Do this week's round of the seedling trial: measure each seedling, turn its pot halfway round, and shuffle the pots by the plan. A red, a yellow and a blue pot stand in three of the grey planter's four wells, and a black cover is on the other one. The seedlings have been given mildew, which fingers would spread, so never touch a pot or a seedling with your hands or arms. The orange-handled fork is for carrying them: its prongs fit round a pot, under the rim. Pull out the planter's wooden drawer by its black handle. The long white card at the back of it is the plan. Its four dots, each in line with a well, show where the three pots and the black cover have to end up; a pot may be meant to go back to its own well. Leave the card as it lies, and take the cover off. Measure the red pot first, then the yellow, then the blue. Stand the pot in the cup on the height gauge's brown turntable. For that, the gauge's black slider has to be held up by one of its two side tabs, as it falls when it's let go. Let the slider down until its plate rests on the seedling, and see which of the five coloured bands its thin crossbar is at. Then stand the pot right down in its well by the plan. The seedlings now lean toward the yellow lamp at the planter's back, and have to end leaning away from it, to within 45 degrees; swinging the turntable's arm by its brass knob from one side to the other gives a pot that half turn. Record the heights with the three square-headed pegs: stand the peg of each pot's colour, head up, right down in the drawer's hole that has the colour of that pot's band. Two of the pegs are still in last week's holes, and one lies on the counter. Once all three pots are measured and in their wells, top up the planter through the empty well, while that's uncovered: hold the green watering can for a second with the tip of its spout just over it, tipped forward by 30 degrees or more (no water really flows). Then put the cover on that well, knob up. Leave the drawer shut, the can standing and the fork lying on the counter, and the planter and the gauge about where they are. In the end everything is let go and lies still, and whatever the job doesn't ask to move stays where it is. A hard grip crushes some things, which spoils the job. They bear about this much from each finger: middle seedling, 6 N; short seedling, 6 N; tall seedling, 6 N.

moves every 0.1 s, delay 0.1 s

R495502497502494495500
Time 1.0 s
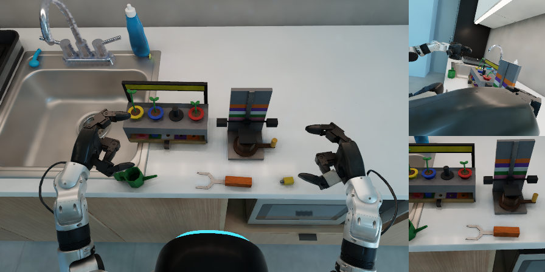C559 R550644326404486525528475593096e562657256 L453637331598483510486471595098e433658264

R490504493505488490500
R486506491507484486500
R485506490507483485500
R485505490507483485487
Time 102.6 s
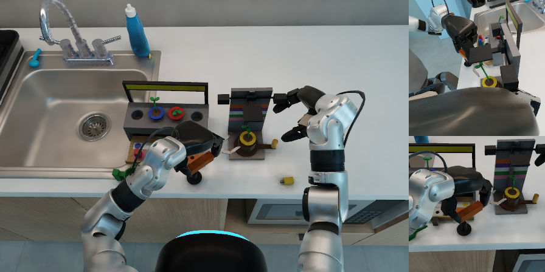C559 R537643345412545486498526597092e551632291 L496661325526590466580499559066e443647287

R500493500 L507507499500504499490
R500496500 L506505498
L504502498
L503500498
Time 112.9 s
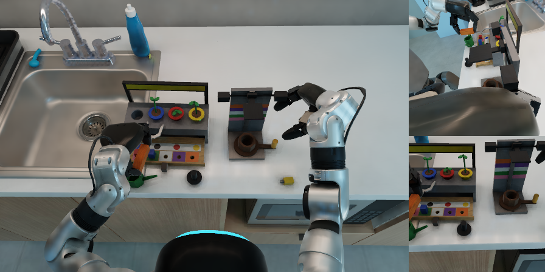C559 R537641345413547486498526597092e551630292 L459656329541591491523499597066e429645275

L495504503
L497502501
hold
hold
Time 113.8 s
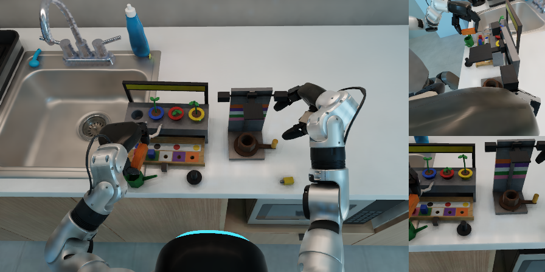C559 R537641345413547486498526597092e551630292 L458657330542590491523500597066e429645275

hold
L500502503
L502503506
L503503510
L504501512
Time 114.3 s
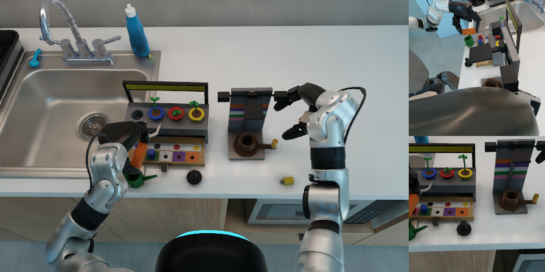C559 R537641345413547486498526597092e551630292 L458657332542590491522499598066e430645276

L503501513
L504501512
L504501513
L505501513
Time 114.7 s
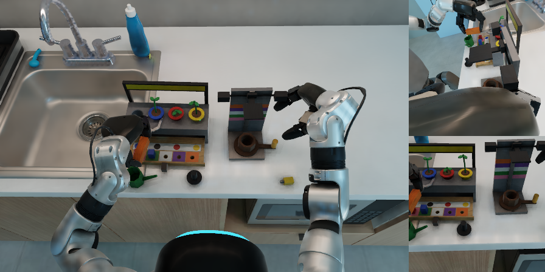C559 R537641345413547486498526597092e551630292 L459657336542590491522499598066e432645279

L505500515
L505500515
L504500510
L502500505
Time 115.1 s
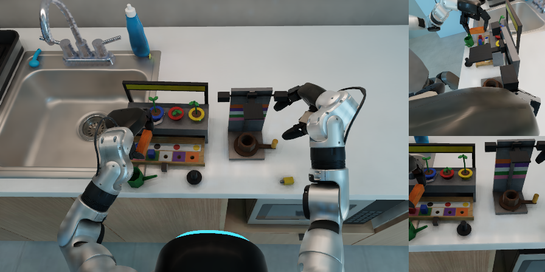C559 R537641345413547486498526597092e551630292 L460657341542590491522500598066e434644282

L501491501
L501481501
L501474500
L501472500
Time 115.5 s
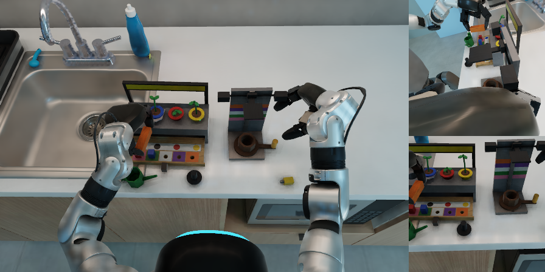C559 R537641345413547486498526597092e551630292 L460652341541591490523500597066e433641283

L498476488500502499490
L495479476500504499490
L494482465501507500490
L497483461501509499490
